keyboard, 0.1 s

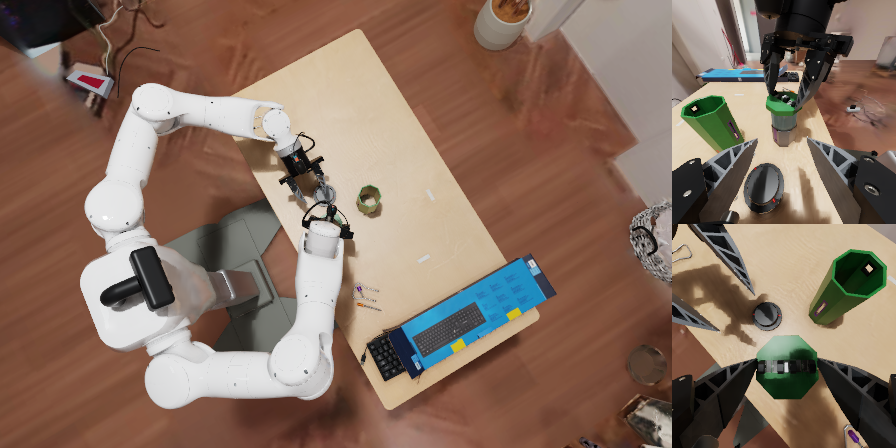R -16 1273 173, 8 94 34, 97 1 -25, 70. L -63 1271 267, 44 50 -74, -86 1 -51, 60. Camera 1407, 0 99 14, 100 0 0

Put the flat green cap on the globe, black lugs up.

R> x12 L> x1
